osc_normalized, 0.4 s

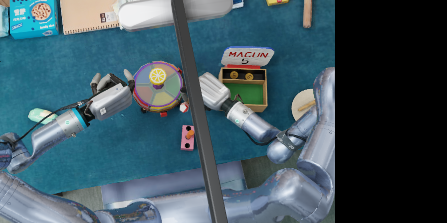R 324 -67 168, -8 60 -80, 80 52 31, 8, tips -8 106 108, -23 112 142, -29 85 92, -45 83 82, -60 78 70. L 375 130 334, 86 -1 -51, -1 -100 1, 60, tips -1 85 127, 14 134 146, 19 66 66, 34 65 59, 50 71 53. Camera -5 43 1221, 28 -4 -96, -15 -99 0

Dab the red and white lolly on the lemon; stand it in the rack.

[-0.213, -0.009, -0.247, 0.336, 0.568, 0.051, 1.00, 0.001, 0.002, -0.006, 0.000, 0.000, 0.000, 0.000, 0.000, 0.000, 0.000, 0.000, 0.000, 0.000, 0.000, 0.000, 0.000, 0.000, 0.000, 0.000, 0.000, 0.000, -0.37, 0.000, 0.000, 0.000, 0.000, 0.000, 0.000, 0.000, 0.000, 0.000, 0.000, 0.000, 0.000, 0.000, 0.000, 0.000]
